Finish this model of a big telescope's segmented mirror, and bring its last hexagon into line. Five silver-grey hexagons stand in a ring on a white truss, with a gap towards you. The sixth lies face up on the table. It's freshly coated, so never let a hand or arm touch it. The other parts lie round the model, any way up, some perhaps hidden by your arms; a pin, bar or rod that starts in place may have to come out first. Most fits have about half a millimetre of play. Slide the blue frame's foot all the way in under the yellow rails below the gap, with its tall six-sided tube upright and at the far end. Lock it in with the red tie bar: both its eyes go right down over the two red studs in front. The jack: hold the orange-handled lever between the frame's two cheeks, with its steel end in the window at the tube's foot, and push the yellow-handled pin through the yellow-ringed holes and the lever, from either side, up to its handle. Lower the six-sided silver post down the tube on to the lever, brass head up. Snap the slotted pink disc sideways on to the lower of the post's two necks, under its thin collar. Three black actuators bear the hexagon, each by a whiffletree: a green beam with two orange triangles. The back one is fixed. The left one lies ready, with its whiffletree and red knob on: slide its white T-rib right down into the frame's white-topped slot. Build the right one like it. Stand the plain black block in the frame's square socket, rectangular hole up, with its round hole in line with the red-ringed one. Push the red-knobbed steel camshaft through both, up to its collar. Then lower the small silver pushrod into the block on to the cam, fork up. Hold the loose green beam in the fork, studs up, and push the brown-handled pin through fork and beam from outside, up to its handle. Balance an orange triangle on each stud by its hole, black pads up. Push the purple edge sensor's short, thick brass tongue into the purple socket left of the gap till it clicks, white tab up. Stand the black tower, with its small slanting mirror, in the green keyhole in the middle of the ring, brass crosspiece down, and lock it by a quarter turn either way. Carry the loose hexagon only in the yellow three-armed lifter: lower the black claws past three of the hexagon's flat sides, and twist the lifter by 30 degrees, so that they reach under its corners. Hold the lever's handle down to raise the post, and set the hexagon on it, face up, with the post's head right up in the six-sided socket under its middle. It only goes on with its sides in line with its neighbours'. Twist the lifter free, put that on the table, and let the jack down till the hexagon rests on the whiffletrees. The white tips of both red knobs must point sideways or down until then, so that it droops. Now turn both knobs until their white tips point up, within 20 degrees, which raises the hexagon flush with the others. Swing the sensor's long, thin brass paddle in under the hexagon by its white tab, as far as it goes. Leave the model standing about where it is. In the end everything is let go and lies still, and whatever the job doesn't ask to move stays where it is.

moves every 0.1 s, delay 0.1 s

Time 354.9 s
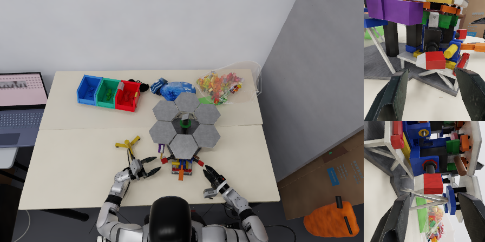C562 R529755329435501576508401509049e571733258 L478755335590499544544493411048e431745271

R500506499
R500505499
R500505498
R500504498
R500503499
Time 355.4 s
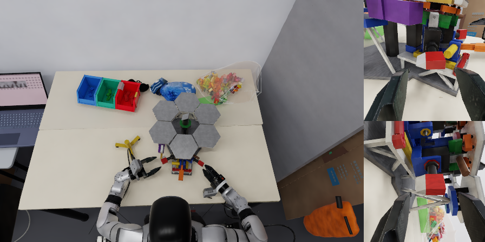C562 R529756329435502576508401509049e571733259 L478755335590499544544493411048e431745271

R500503499
hold
hold
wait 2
R499500502 L502500501499501499500
R497500505 L505500502498501498500
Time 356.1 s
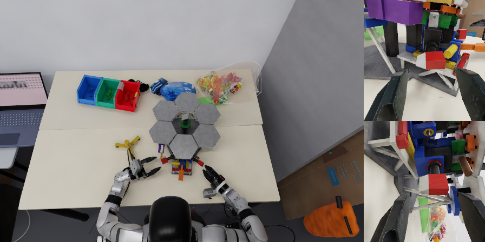C562 R529757329435503576507401510049e571734259 L478756335590499544544493411048e431745271

R496500506 L505501503498501498500
R495500507 L506499504
R495500507 L506499504499501499500
R495500506 L506499504
R495500506 L506499504
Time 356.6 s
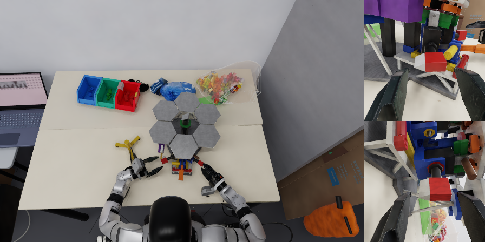C562 R527757331435503576508401511049e570735260 L480756336590499543543490410048e432746273

R495500506 L506499504
R495499506 L506498503
R495499506 L506498504
R495499507 L507498504
R495499507 L507497504
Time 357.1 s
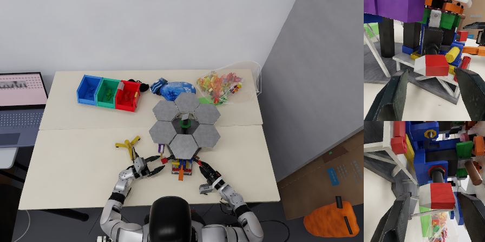C562 R525757334435503576508401511049e569737262 L482756337590498543542489410048e433746274

R497500504 L506499504
R499499502 L507498504
L507498504
R499498501 L504498503
R499498501 L502498502
